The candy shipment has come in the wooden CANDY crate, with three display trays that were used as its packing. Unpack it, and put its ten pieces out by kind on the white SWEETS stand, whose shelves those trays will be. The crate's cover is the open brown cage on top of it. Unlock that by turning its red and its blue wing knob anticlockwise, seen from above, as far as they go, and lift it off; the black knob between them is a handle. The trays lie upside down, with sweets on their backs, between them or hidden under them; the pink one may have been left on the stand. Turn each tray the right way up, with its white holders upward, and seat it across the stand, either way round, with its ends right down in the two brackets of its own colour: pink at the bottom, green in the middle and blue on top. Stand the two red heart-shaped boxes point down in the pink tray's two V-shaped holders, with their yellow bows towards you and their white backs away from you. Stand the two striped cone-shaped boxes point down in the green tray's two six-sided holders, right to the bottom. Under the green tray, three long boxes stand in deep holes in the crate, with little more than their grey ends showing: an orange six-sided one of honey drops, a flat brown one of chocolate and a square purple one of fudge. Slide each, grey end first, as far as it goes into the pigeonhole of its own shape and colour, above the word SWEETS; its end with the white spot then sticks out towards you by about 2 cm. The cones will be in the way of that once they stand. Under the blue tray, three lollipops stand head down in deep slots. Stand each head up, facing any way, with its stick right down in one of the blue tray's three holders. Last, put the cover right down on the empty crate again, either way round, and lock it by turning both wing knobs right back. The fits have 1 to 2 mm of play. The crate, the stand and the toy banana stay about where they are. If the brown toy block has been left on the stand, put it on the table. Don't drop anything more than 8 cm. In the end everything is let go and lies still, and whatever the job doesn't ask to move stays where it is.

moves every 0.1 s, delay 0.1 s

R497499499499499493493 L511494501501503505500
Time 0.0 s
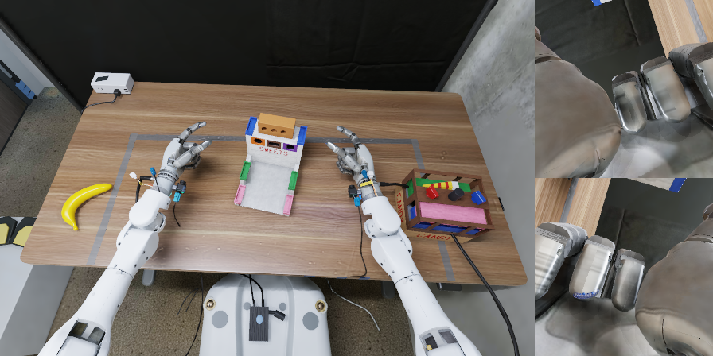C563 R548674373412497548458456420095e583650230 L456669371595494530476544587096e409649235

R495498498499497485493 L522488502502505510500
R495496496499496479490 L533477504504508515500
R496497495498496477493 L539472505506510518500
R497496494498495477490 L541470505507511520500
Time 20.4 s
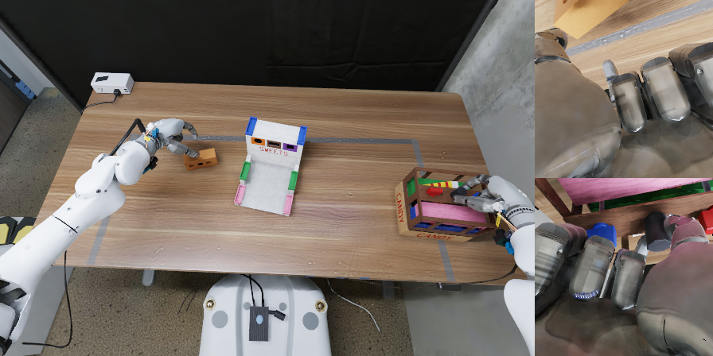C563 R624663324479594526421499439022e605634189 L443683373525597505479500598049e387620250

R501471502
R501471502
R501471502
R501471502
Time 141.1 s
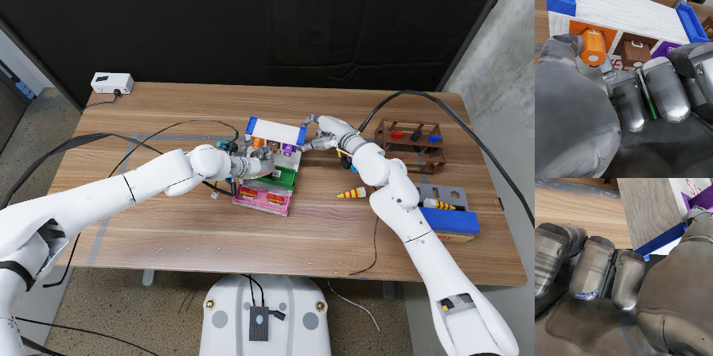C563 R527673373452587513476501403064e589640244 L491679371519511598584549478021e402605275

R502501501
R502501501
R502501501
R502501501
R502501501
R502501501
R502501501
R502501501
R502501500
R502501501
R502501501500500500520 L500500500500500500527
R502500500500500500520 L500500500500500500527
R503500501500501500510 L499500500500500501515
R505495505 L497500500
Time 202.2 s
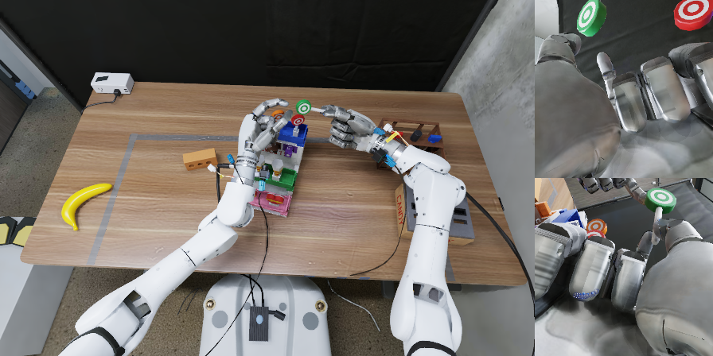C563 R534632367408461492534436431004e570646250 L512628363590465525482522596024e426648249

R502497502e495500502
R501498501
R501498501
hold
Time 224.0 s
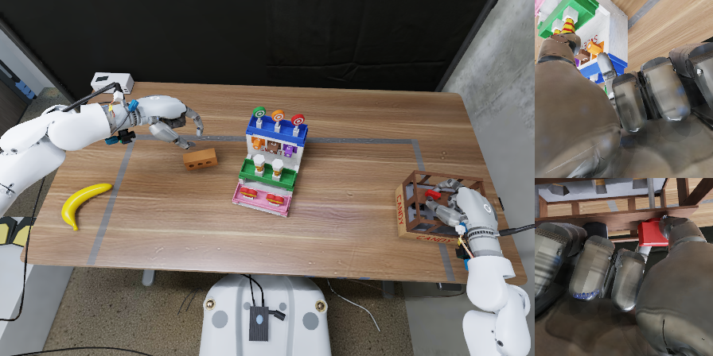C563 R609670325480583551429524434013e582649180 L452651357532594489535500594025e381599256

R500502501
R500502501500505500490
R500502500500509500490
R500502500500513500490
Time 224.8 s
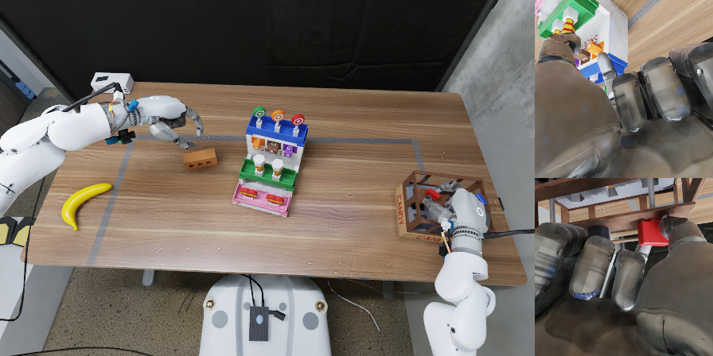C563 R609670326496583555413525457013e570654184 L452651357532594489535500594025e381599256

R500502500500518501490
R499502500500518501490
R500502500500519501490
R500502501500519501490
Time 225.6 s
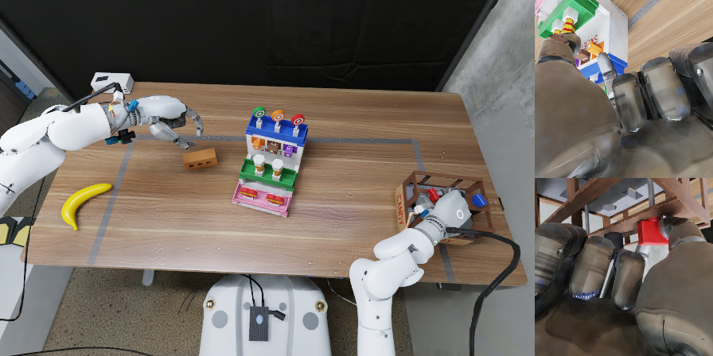C563 R609670326523583551403525503013e548660205 L452651357532594489535500594025e381599256

R500503500500510501491e471497522
R501503500500506501517
R501502499499502501517
R501502499499500501512
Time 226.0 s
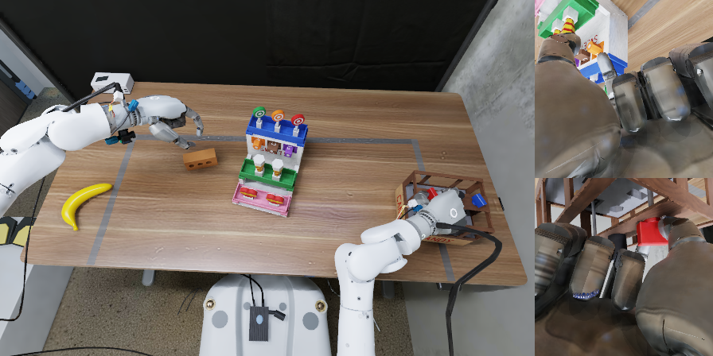C563 R610670326527583549404525512022e542659211 L452651357532594489535500594025e381599256

R499502500
R499502500
R499502500
R499502500
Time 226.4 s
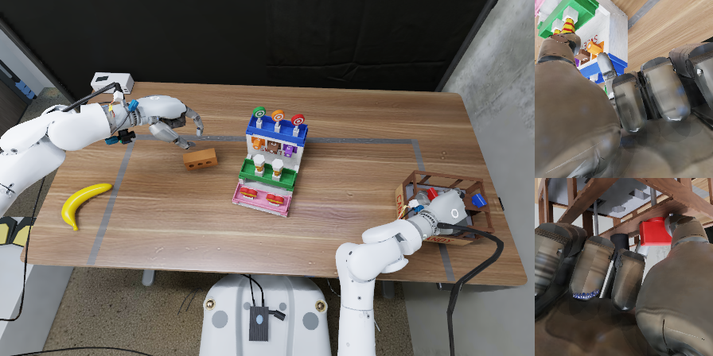C563 R610670326527583549404524512024e542659211 L452651357532594489535500594025e381599256

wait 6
R498494498
R497486496
R500472496501497499500
R504460497502494498500e508501494
R508459499502489498500e518502487
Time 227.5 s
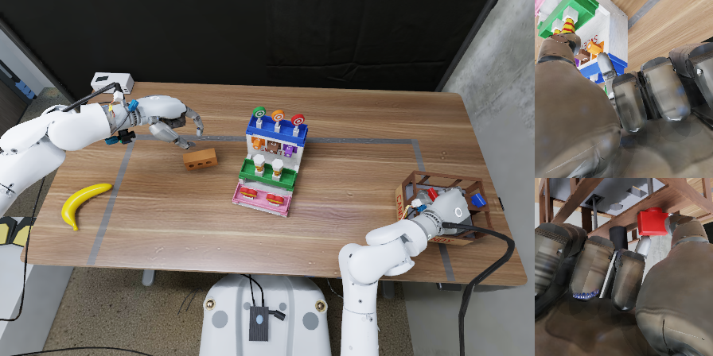C563 R608663325523584549403523506024e545660209 L452651357532594489535500594025e381599256

R510465500501485499500
R512471497501488497500
R511476496501491497500
R506486497501496498500
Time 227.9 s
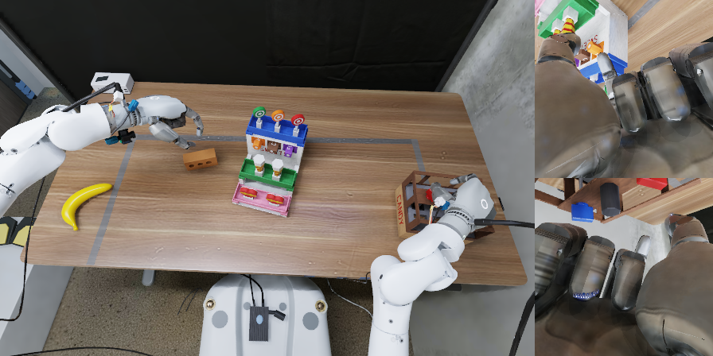C563 R609654325512584553403522486024e553660204 L452651357532594489535500594025e381599256

R507490497
R503494499
R503495500
R503495500
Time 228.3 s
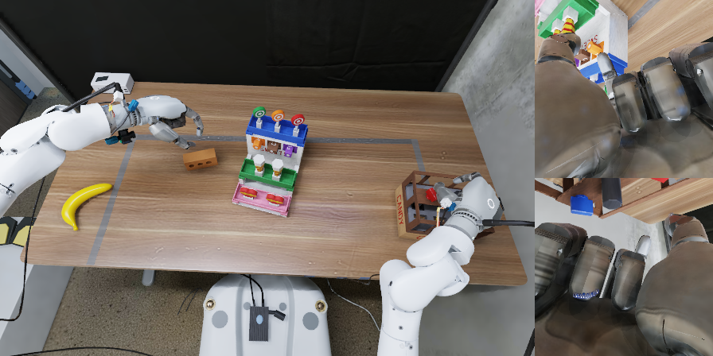C563 R610652325513584553404523486024e555660202 L452651357532594489535500594025e381599256

R502496500
R501497500
R501498500
R500498501
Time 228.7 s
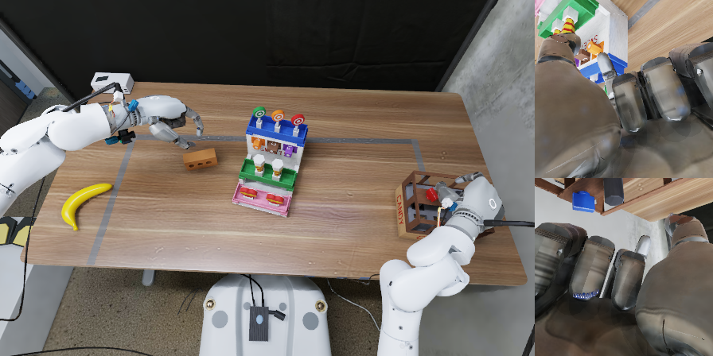C563 R611651325514583554404524487024e555660202 L452651357532594489535500594025e381599256

hold
hold
hold
hold
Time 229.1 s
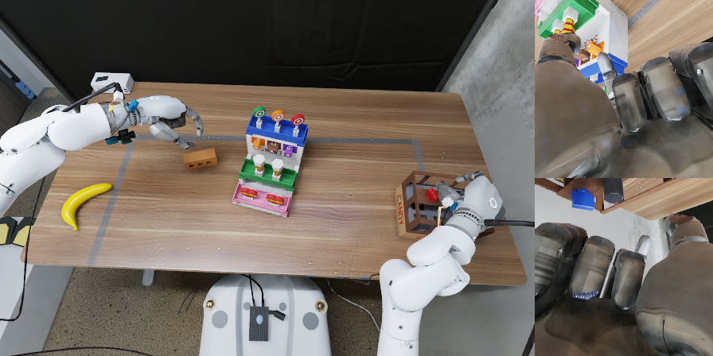C563 R611651325514583554404524487024e555660203 L452651357532594489535500594025e381599256

hold
hold
hold
hold
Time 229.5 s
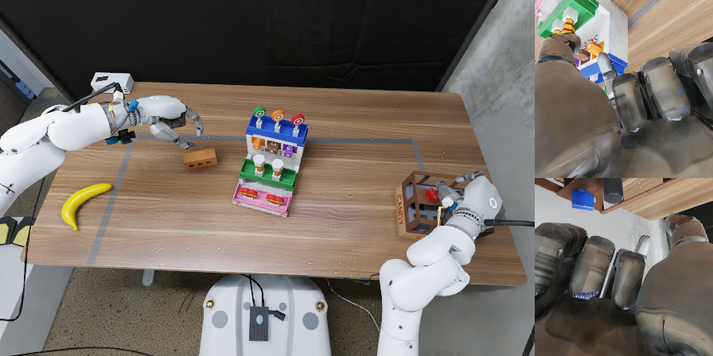C563 R611651325514583554404524487024e555660203 L452651357532594489535500594025e381599256

hold
hold
hold
hold
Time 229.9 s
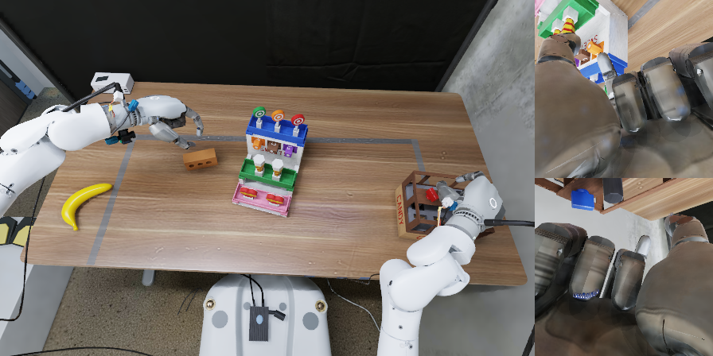C563 R611651325514583554404524487024e555660203 L452651357532594489535500594025e381599256

hold
hold
hold
hold
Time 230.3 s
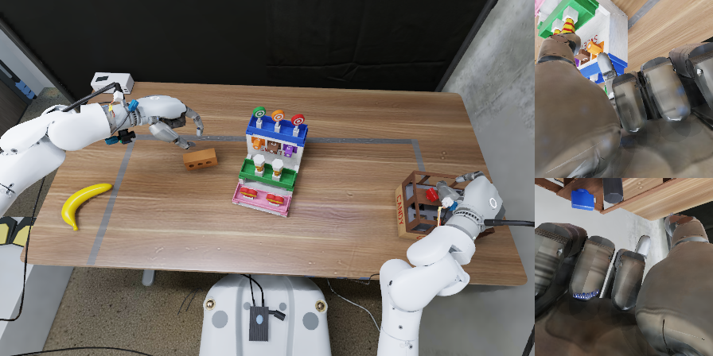C563 R611651325514583554404524487024e555660203 L452651357532594489535500594025e381599256

done
